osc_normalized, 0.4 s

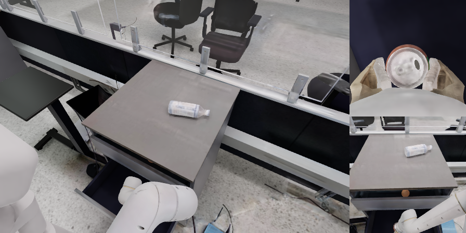R 346 47 -399, 13 35 -93, 94 -35 0, 74. Camera 127 -383 735, 57 33 -75, 50 -87 0

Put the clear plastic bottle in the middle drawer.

[-0.015, -0.024, 0.121, 0.007, -0.005, 0.004, -0.05]
